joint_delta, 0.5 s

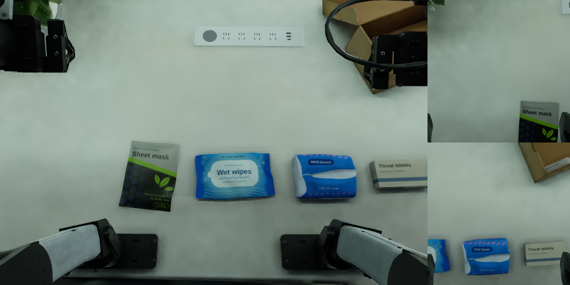R joints -13 77 98 -88 -5 -11, 256 -273 303, 39 0 -92, -1 -100 0, 98. L joints 12 79 100 -83 6 12, 283 275 317, 48 1 -88, -2 -100 -1, 98. Camera 2 2 717, 32 1 -95, 0 -100 -1

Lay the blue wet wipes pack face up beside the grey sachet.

R495494502535492493501 L500500500500500500501
